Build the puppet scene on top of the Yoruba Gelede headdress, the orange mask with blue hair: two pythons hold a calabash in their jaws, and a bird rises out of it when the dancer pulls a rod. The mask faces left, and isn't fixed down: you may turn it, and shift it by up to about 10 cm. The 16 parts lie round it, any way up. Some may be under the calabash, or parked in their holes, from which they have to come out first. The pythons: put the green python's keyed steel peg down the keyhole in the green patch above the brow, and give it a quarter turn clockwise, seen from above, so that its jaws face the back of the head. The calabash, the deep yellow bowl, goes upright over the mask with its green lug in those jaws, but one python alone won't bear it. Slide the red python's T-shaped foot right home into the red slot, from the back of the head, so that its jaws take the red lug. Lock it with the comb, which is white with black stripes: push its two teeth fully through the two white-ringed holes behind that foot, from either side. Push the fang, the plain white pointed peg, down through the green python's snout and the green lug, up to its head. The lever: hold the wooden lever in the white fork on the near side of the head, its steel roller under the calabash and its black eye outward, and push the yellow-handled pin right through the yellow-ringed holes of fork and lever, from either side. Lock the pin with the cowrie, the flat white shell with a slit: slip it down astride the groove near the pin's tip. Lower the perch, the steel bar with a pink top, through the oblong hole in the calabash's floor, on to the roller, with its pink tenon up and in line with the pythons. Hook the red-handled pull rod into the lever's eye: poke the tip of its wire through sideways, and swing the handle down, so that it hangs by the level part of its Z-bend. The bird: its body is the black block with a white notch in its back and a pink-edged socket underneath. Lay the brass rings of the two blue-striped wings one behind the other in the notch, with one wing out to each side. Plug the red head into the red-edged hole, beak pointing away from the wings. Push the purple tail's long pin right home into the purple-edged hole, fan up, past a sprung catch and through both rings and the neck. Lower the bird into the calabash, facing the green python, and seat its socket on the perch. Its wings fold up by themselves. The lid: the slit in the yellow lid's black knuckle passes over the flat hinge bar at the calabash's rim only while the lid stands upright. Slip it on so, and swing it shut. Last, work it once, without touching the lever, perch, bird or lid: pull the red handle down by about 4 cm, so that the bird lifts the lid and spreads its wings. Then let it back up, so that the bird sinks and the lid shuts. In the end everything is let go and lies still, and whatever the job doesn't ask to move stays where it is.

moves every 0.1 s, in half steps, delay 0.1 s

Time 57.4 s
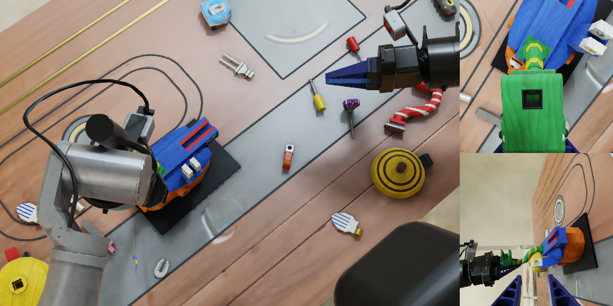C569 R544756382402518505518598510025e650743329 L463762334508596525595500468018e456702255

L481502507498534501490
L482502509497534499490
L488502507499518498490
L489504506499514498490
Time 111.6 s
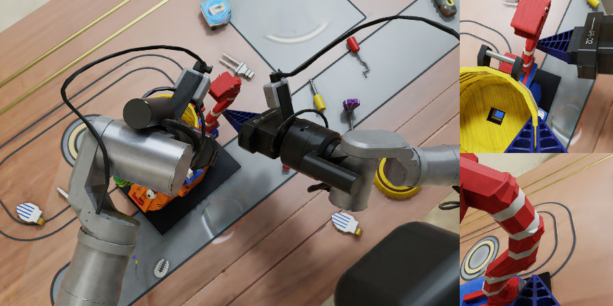C569 R498777376426534558567547557000e614762339 L488744351523586546589500455004e459704262

R483498483
R483498483
R486498486
R487498488
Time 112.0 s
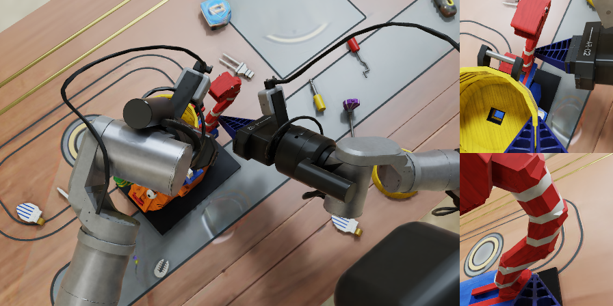C569 R495777373426534558567547558000e611764338 L488744351523586546589500455004e459704262

R487500488502500499500
R487500488
R489502487
R492502490
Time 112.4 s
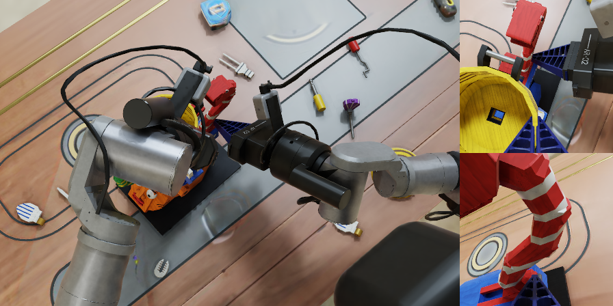C569 R493776372426534558567546558000e609765337 L488744351523586546589500455004e459704262

R495504493
R496504495
R497504497
R497504497
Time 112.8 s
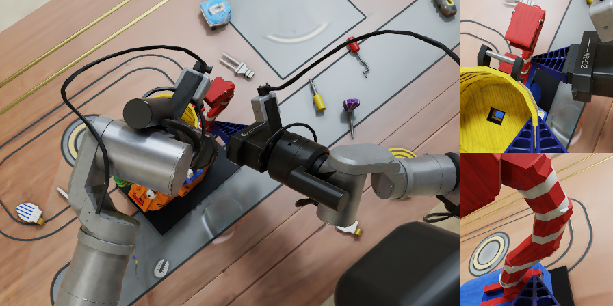C569 R493776371426534558567546558000e608765337 L488744351523586546589500455004e459704262

R499504496
R499504496
R499502496
R499504498
R499504498
R499504496
R499502496
R499502496
R499504498
R499504498
R499502496 L500498500502504499497
R499502496
R499504498
R499504498
R499502496
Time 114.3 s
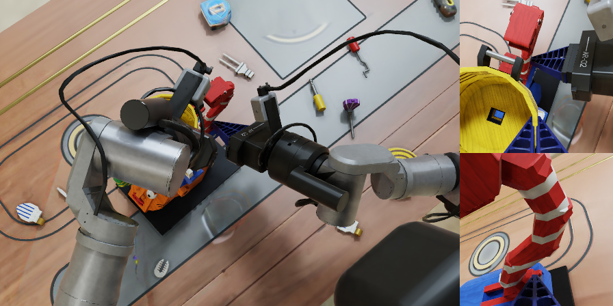C569 R492776371426534558567546558000e608765337 L488744351524586546589500454004e459704262

R499502496
R499504498
R499504498
R499502496
R499502496
R499504498
R499504498
R499502496
R499502496
R496504495
R495504493
R492504490
R490504489
R488504490
R488504490
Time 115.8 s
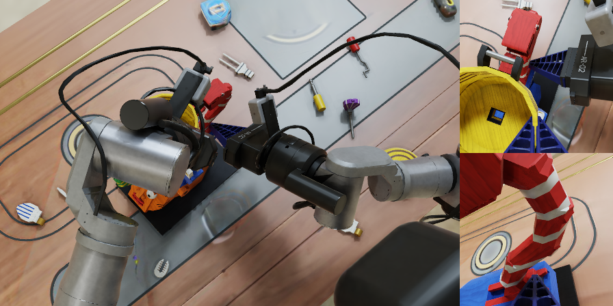C569 R491776370426533559567546558000e606766336 L488743351524586546589500454004e459704261

R490504489
R489504487
R489504487
R489504487
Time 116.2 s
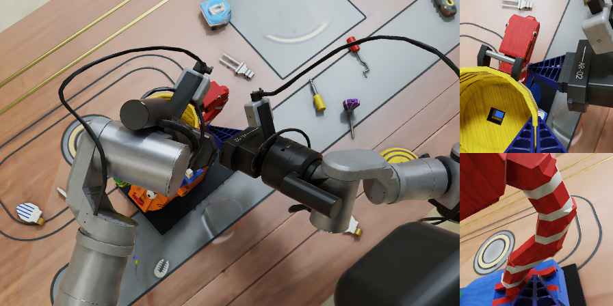C569 R489776368426533559567546558000e604766336 L488743351524586546589500454004e459704261

R493504492
R496504495
R497504497
R499504496
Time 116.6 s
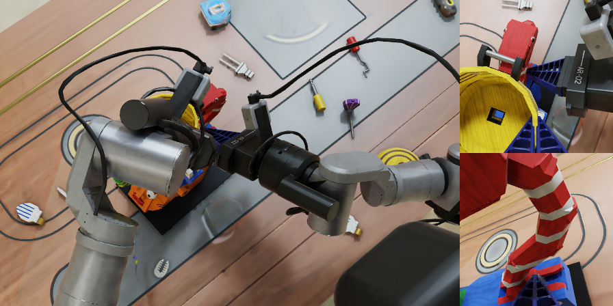C569 R488776367426533558567546558000e603767336 L488743351524586546589500454004e459704261

R499504496
R499504496
R499504496
R499504496
R499504498
R499504498
R499504498
R499504498
R499504498
R496504495
R493504492
R490504491
R490504491
R495504493
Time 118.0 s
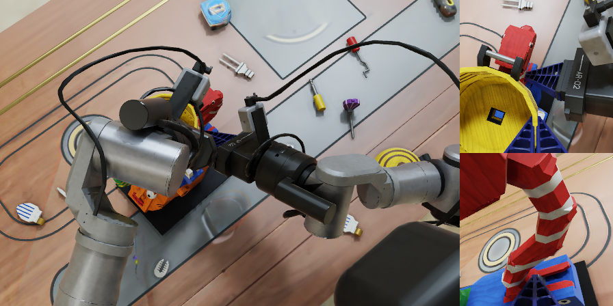C569 R487776366426533558567546558000e601767335 L488743351524586546589500454004e459704261

R496504495
R499504496
R499504496
R499504496
R499504496
R499504496
R499504496
R499504496
R499504496
R499504496
R499504496
R499504496
R512504509
R524504519
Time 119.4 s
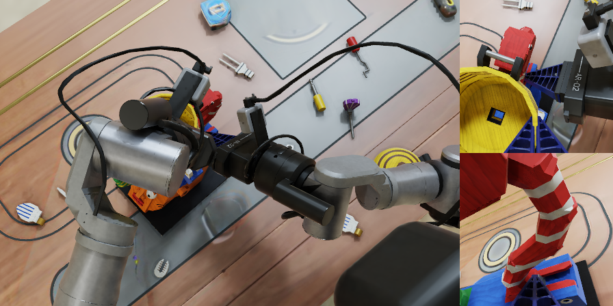C569 R487776366426533558567547558000e601767335 L488743351524586546589500454004e459704262

R522504520 L501504502497500503497
R511498513 L501508502
R505494507 L499506503
R503494508 L496502501
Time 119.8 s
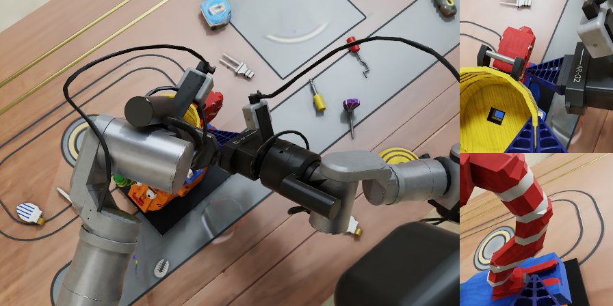C569 R489777367426535558567547558000e604767336 L489744351523586545588501453004e460704262

R502494506 L496502501499498503514
R502492506 L496502501499498503511
R502492506 L498500501500500500508
R503494508
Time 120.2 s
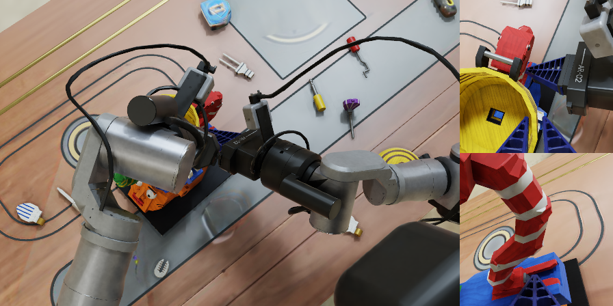C569 R489777367426535558567547558000e604767336 L488744351522587545589501454015e460704263

R502494506
R502492506
R502492506 L494488494
R502494506 L491476486
R502494506 L492480490
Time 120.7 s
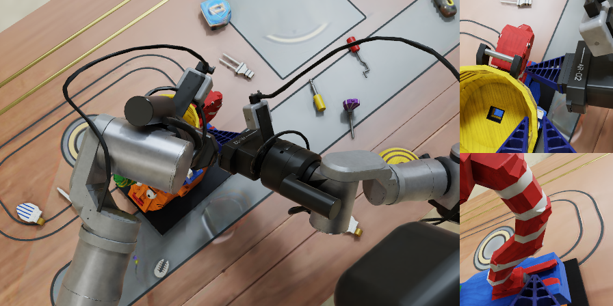C569 R489777367426535558567547558000e604767336 L488743350523587544589501454015e460703262

R502492506 L495482493
R502492506 L497482491
R503494508 L495478491
R502494506 L495484493
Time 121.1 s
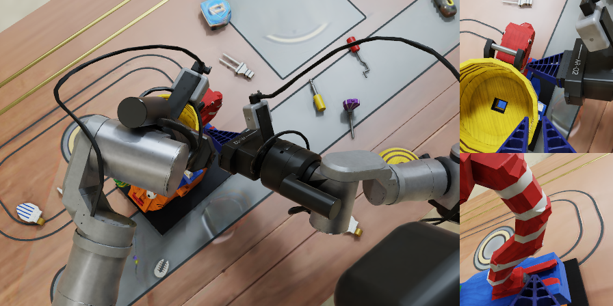C569 R489777367426535558567547558000e604767336 L487740348523587544589501454015e459702261

R502492506 L496486495
R502492506 L495486493
R502494506 L495484493
R502494506 L495486493
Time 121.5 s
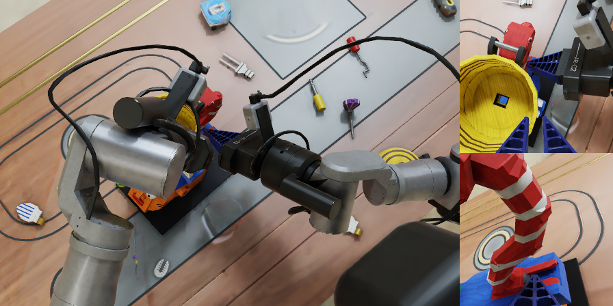C569 R489777367426535558567547558000e604767336 L486737347523587544589501454015e459701260

R502492506 L499490496
R502492506 L497496499
R502494506
R502494506
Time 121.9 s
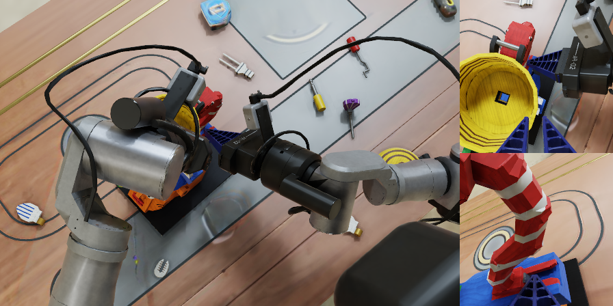C569 R489777367426535558567547558000e605766336 L486736346522587545589501454015e459700259

R502492506
R502492506
R503494508
R502494506
R502492506
R502492506
R502494506
R502494506
R502492506
R518488525505498496514 L491500486499492496500
R533486543510494488509 L480500475495486493500
R546488562515492482520 L473502465495482491500
R544486563515490484513 L473502461497478491500
R545484567515492484509 L470502460497478491500
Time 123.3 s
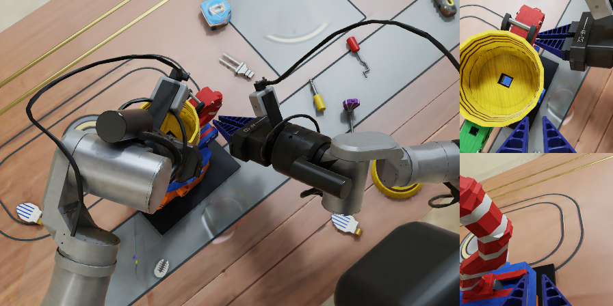C569 R496778375426539555567536564018e611760342 L481735341522587545593495464015e456700255

R544498563514492484509 L476502462496482489500
R542508563515490484508e543464512 L474502463496480489500
R546520562515490484500e541468507 L471504462494478489500
R530510542507496491500 L485504476496488495500
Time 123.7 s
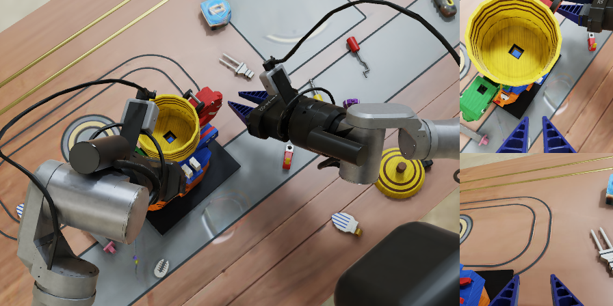C569 R504780386427543553565522573029e620751346 L475735333521586546597487479015e452700246

R526516537507498491500 L485502478498488494500
R528526541511492490500 L480502469497484491500
R541540553512492485500 L469502462496480489500
R527524535507496489500 L483502476497488492500
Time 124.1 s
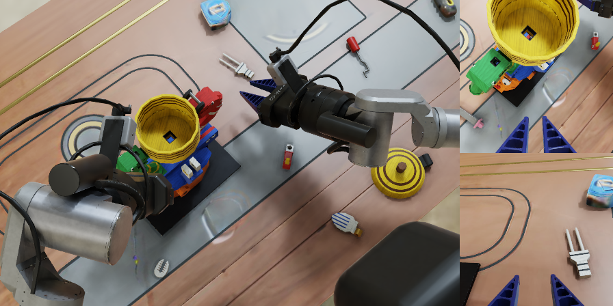C569 R510785394428546552563512577030e625746347 L471735327521586546598481491015e450700240

R524524532507496491500 L483502476496488495500
R524532538511494490500 L480502469495482491500
R537546550512494485500 L471502462496478489500
R524528532507496491500 L483504476498488494500
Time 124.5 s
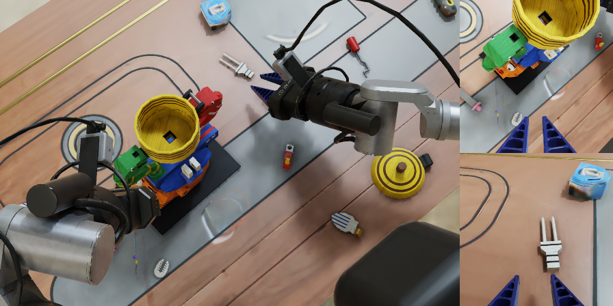C569 R515793400430549551560503580030e627744347 L467735321520586546597476503015e448700234

R511502517e503502497 L476504468497482492500
R498490505 L466502453493474488500
R499492503 L454502442492468484500
R499492503 L458502443494468483500
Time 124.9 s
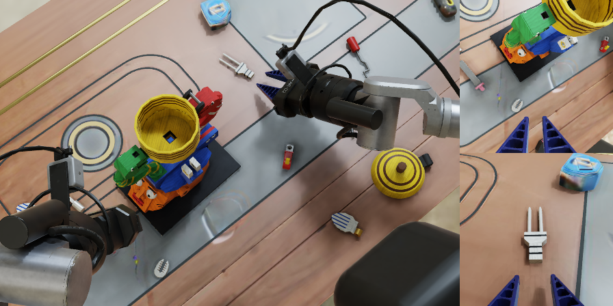C569 R518796403431550552560500580030e627744347 L460735313519586547593469519015e447700225

R499492503 L459502447495470485500
R497490503 L467502457494476489500
R497490503 L473502465495480491500
R497490503 L484502480498488494500
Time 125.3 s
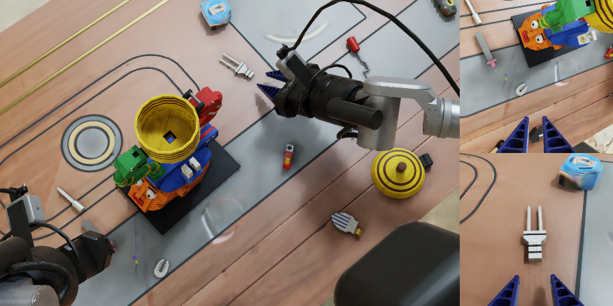C569 R518797403431550552560500580030e627744347 L453735303518586547584462537015e448699215

R497490503 L488502483498490494500
R497490503 L489502483498490494500
R499492503 L485502482498490494500
R498494501 L489502487498492494500
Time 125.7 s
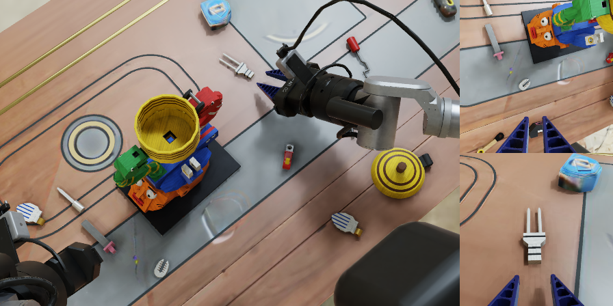C569 R518796403431550552560500580030e627744347 L450735299518586547580459544015e449698211

L491502488499492496500
L491502488499494496500
L492502490499494496500
L492502490497494497500
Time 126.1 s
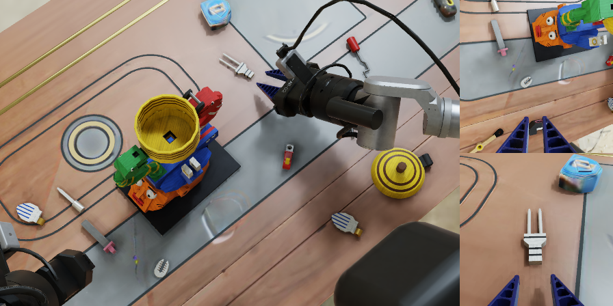C569 R518796403430550552560500580030e627744347 L448735297518586547576457548015e449697209

L494502489497494499500
L496502495
hold
L503504501
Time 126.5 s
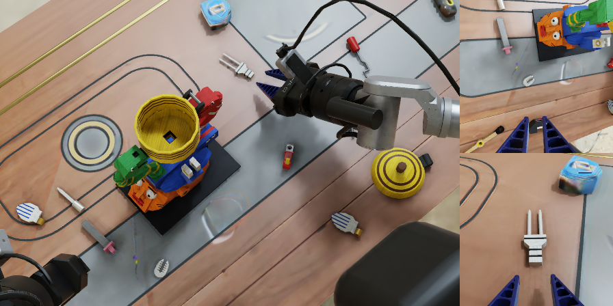C569 R518795403430550552560500580030e627744347 L447735295517587547575457551015e449697208

L503504501
L503504501
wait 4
R491506510
R482512515
R478518515
R479518512
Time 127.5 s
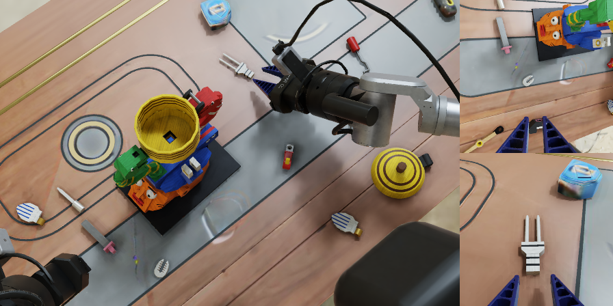C569 R515796405430549552560499580030e625745348 L447735296517587547575457551015e449697208

R483514511
R488514507
R491512505
R491512503
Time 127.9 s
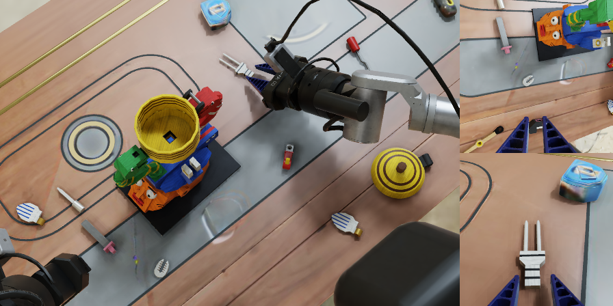C569 R512798408430549552560499580030e621746348 L447735296517587547575457551015e449697208

R489510504
R489512504
R491512503
R494510500499500503470
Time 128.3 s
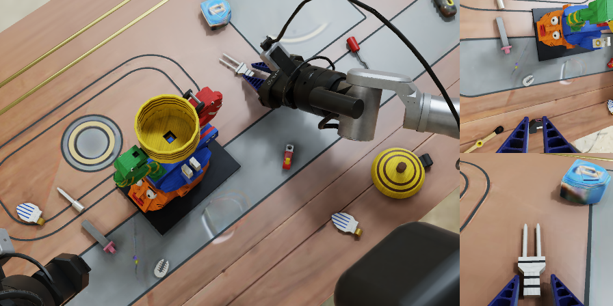C569 R511799409430549552560499580030e619747349 L447735296517587547575457551015e449697208

R497506497499500503470
R501506497498500501483
R501506497497500499488
R501506497497500499488
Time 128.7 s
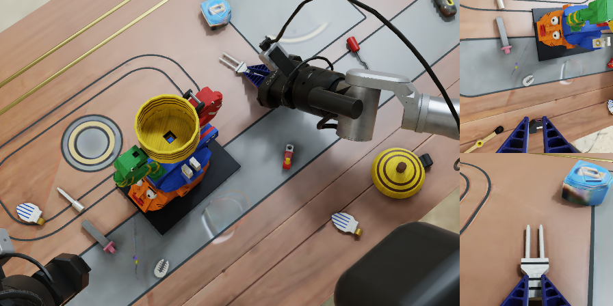C569 R510799409430548552559500580013e618747349 L447735296517587547575457551015e449697208

R502506499500500500488
R502506499
R502508499
R501506497
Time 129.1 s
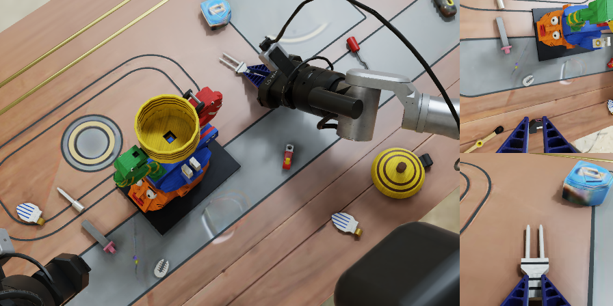C569 R510799409430548552559499581013e618747349 L447735296517587547575457551015e449697208

R501506497
R501506497
R501506497
R501506497
R501506497
R501506497
R501506497
R501506497
R501504497
R501504497
R501490497
R502476499
R502450495
R500428489
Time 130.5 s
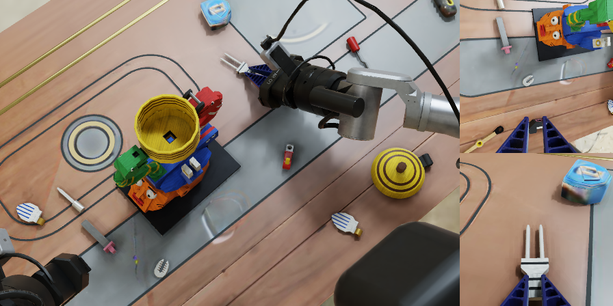C569 R511797409430549552560500580013e620746349 L447735296517587547575457551015e449697208

R506442464503502503490
R512466440
R515488431500502500490
R515484435e522524479
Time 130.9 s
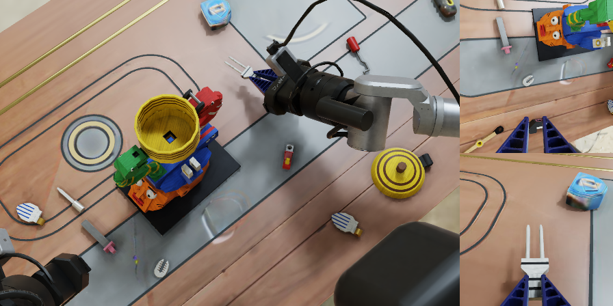C569 R513790400431549554561500579013e624744348 L447735296517587547575457551015e449697208

R513484431503502501490e521528475
R513488429501504502490
R510488428
R508486427501502502490
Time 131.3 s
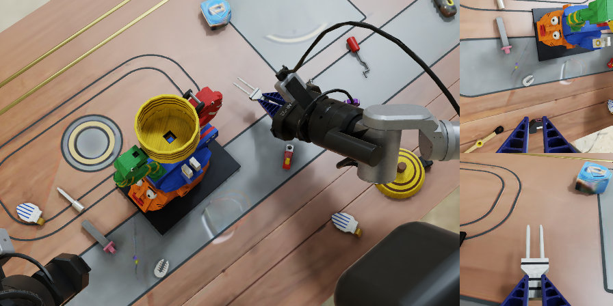C569 R517788387433549556564500577013e628749344 L447735296517587547575457551015e449697208

R508486429499504503490
R503488427498504501490
R501488425
R496486425501502502490
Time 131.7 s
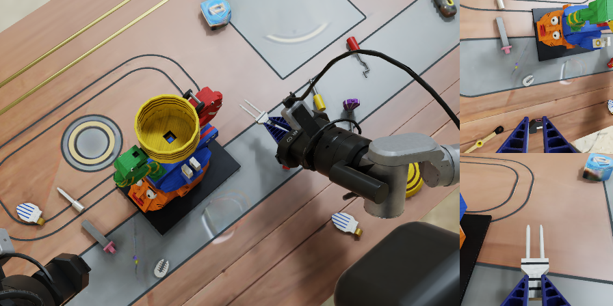C569 R519786373435549558567500574013e627755340 L447735296517587547575457551014e449697208

R486486431500506500490e453554475
R475486430498506501490e431558474
R471480436499504503490
R482486462
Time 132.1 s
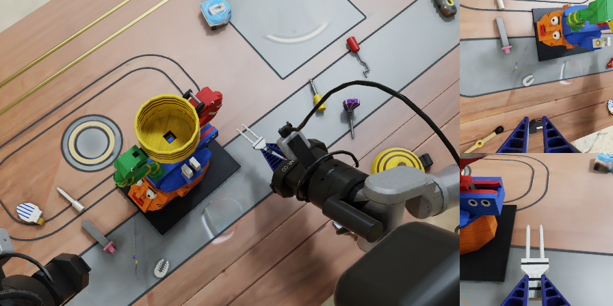C569 R517784360438550561570500571013e618764335 L447735296517587547575457551014e449697208

R475488477501502502490
R470488483503504501490
R470488481500504500490
R476490487
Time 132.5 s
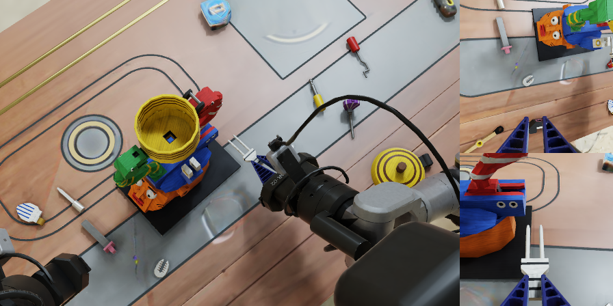C569 R512783354440550562572501569013e608768333 L447735296517587547575457551014e449697208

R480490492
R485492493503502501490e476514481
R487492494e477518478
R489498493
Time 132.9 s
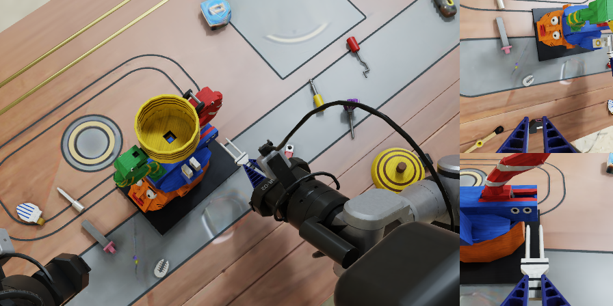C569 R508781352440549563573501568013e601770331 L447735296517587547575457551014e449697208

R489496498500502500490
R488494496
R490492497
R496494499e490510484
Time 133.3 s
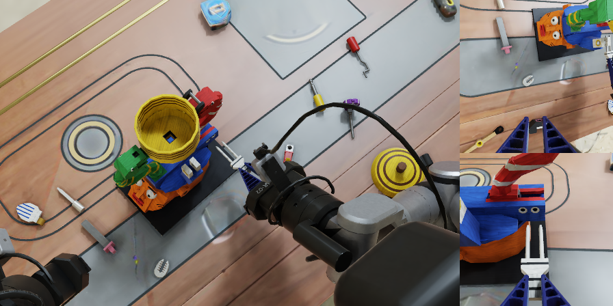C569 R506781350441550564574502567013e598772329 L447735296517587547575457551014e449697208

R496496501e493510486
hold
R499496504
R499496504
